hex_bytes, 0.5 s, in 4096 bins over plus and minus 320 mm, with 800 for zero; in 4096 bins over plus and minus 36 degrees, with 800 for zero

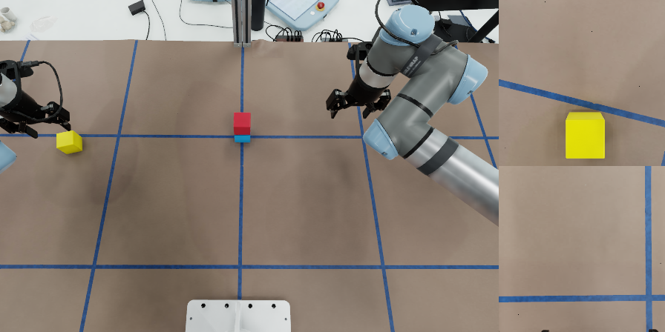R 285 670 406, 0 100 0, 100 0 -1, 88. L -545 685 360, 0 100 0, 97 -1 25, 88. Camera 800, 1 94 35, 100 -1 0

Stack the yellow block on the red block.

80080080080080080001480380380C800800800014
